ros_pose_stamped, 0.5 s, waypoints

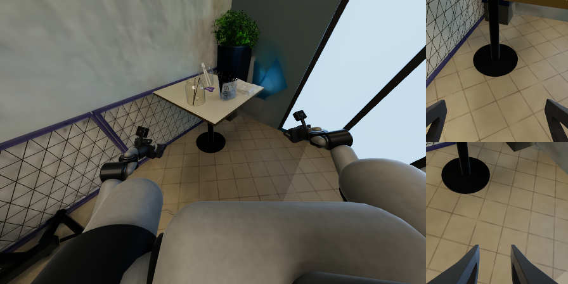R 558 -345 65, 78 18 -60, 31 -94 11, 27. L 491 348 50, 86 -29 -41, -32 -95 -2, 89. Base. Camera 65 58 498, 70 1 -72, 1 -100 0
right_pose: {position: {x: 0.5582, y: -0.3450, z: 0.0650}, orientation: {x: -0.880, y: -0.166, z: -0.445, w: 0.020}}
right_gripper: {position: 0.0271}
left_pose: {position: {x: 0.4910, y: 0.3478, z: 0.0499}, orientation: {x: 0.828, y: -0.143, z: 0.536, w: 0.080}}
left_gripper: {position: 0.0891}
base: {forward: 0.0000, left: 0.0000, turn_left: 0.000}

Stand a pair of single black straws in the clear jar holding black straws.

right_pose: {position: {x: 0.5190, y: -0.4061, z: 0.2278}, orientation: {x: -0.830, y: -0.287, z: -0.461, w: 0.126}}
right_gripper: {position: 0.0275}
left_pose: {position: {x: 0.3874, y: 0.4141, z: 0.2009}, orientation: {x: 0.706, y: -0.233, z: 0.629, w: 0.226}}
left_gripper: {position: 0.0890}
